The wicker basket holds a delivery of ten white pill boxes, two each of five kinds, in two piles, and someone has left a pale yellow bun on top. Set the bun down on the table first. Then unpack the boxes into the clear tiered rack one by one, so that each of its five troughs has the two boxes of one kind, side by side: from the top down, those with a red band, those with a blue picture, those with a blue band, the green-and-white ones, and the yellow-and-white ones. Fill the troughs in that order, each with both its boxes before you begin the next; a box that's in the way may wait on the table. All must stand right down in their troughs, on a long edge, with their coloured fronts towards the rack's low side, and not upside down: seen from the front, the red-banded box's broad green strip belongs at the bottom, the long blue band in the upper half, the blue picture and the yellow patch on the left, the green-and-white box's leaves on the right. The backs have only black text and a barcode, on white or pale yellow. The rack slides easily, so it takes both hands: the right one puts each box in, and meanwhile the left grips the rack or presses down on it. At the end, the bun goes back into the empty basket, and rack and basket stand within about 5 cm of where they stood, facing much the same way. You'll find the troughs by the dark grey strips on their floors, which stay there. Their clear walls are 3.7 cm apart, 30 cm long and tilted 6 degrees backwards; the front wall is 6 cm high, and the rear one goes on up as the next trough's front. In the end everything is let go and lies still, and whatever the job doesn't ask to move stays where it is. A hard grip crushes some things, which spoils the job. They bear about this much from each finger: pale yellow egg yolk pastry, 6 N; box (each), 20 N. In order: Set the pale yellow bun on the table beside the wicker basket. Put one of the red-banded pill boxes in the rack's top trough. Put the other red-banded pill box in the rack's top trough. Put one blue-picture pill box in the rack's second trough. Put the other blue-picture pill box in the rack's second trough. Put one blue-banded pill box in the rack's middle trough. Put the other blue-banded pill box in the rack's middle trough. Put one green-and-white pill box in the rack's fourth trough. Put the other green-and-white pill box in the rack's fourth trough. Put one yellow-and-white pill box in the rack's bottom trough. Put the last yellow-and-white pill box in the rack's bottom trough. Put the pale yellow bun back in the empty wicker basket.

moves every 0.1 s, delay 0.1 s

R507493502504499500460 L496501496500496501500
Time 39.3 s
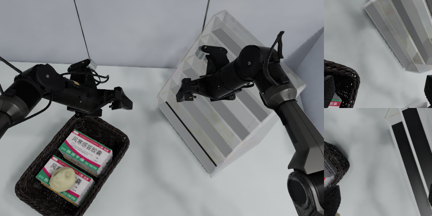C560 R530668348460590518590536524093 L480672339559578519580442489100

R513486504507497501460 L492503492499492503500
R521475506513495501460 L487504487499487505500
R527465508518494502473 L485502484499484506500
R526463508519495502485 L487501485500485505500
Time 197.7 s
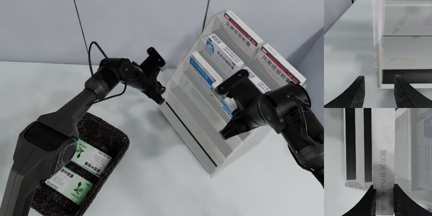C560 R557657330502591542581474553018 L510700377550581530555498416031

L503507499
L502505498
L502503498
L502503497
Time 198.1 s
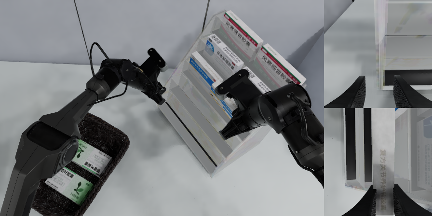C560 R557657330502591542581474553018 L510701377550581530555498416031

L502504497
L502504497
L501503498
L500502499
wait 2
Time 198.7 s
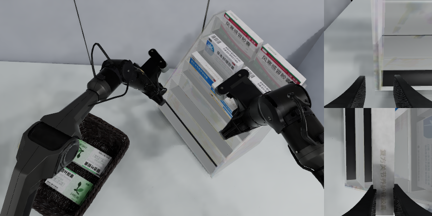C560 R557657330502591542581474553018 L510701376550581530555497416031

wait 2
R503501505 L502504501
R507502509 L505509503
R513504518501499500500 L509514505
R516506525 L512518507
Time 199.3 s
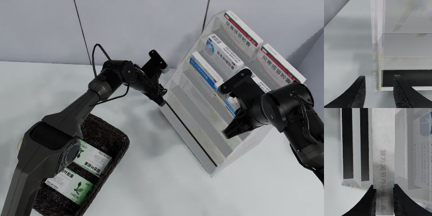C560 R562658333504591542581472552018 L512705377550582529555497416031

R512506526 L511514506
R508505524 L509510505
R502502516 L505503504500500500495
R498500511 L503499503500500500495
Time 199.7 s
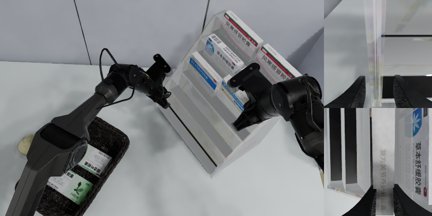C560 R566660338504591542580472553018 L514709378550582529555497416029

R495499507 L501498501500500500492
R495499506 L500498500501500500492
R495500506 L500498500501500500492
R495500506 L501498501501500500492
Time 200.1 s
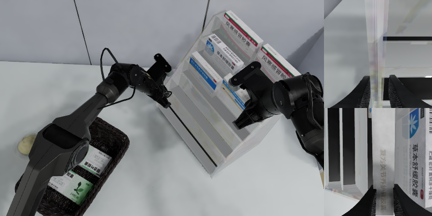C560 R566660338503591542580472553018 L514710378549582528555496416018

R496500505 L501496502502500499493
R497500503 L501496502501500499494
R499499502 L501496502501500499495
R499500501 L501497501501500499495
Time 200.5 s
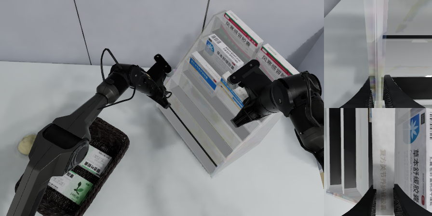C560 R565660339502590543580473553018 L514710379549582529555497417006

R500500500 L501497500500500499495
L502497499
L502497499
L502497500
R500504500498500500500 L501498500500500500506
R501509501497500500500 L501498500
R501517502494501499500 L501498499
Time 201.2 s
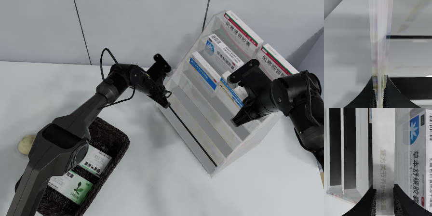C560 R564660340502591542580474553018 L514710379549582529555497417004

R502523502492501499500 L501498499
R502525502491501499500 L501498500
R503525501491502500500 L501498500
R502523500492502500500 L501498499
